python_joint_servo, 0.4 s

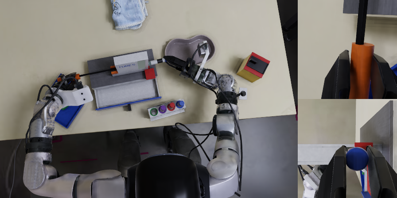R joints -49 -23 -1 56 78 66 32, 369 -44 81, 50 87 -4, -1 -4 -100, 17. L joints -15 79 -17 8 -2 -11 -34, 331 260 75, 69 -29 -66, -71 -10 -70, 18. Camera 114 31 921, 15 -1 -99, -7 -100 0
right.servo_j([-0.859, -0.394, -0.020, 0.983, 1.370, 1.144, 0.563])
right.gripper.move(0.017)
left.servo_j([-0.262, 1.371, -0.292, 0.133, -0.038, -0.194, -0.585])
left.gripper.move(0.018)

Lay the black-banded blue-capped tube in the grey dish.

right.servo_j([-0.935, -0.459, 0.046, 1.149, 1.283, 1.125, 0.761])
right.gripper.move(0.000)
left.gripper.move(0.000)
